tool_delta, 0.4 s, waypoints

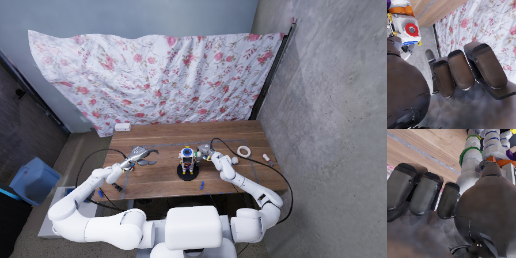R 47 1061 649, -23 97 11, -1 11 -99, 38, tips -47 -131 237, -47 -179 241, -20 -140 138, -1 -142 133, 16 -149 128. L -241 973 579, 57 77 28, 17 -44 88, 42, tips -88 136 214, -88 192 219, -43 152 124, -25 150 119, -8 162 111. Camera 1284, 1 76 65, 100 -1 0

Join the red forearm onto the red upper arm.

R503502500500500500509t499503501i499497501 L500500500500500500502t500500500i500499500m500500500
